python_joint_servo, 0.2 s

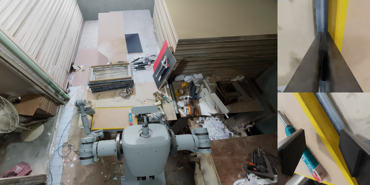R joints 138 -93 -120 -107 22 84 77, 333 43 50, 32 54 -78, -55 -56 -62, 50. L joints -139 -80 78 -107 -18 126 9, 406 548 33, -4 -15 -99, -7 -99 16, 0. Camera -104 47 1375, 50 -3 -87, -7 -100 -1
right.servo_j([2.408, -1.621, -2.097, -1.861, 0.378, 1.469, 1.351])
right.gripper.move(0.050)
left.servo_j([-2.424, -1.389, 1.357, -1.861, -0.319, 2.200, 0.156])
left.gripper.move(0.000)

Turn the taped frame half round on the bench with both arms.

right.servo_j([2.393, -1.627, -2.112, -1.877, 0.368, 1.479, 1.360])
right.gripper.move(0.051)
left.servo_j([-2.440, -1.388, 1.390, -1.837, -0.315, 2.179, 0.168])
